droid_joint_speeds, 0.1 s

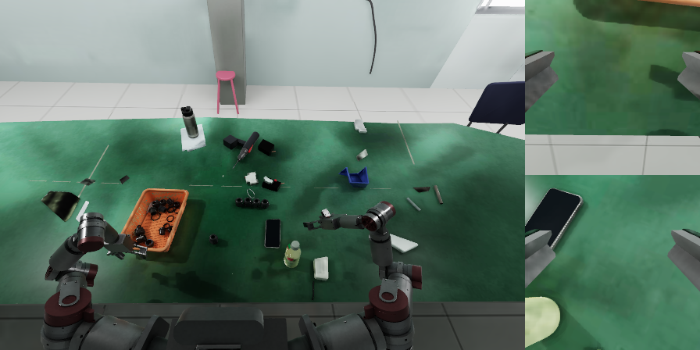R joints 142 -46 -88 -99 64 112 11, 476 -327 152, 46 36 -81, 44 -88 -15, 82. L joints 36 46 -65 -115 -79 129 -69, 320 467 110, 2 0 -100, 0 -100 0, 83. Camera -80 -62 1164, 64 -3 -77, -1 -100 2

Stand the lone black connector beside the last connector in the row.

[0.03, -0.02, -0.02, 0.03, -0.03, -0.01, -0.04, 0.01, 0.00, 0.00, 0.00, 0.00, 0.00, 0.00, 0.00, 0.00]
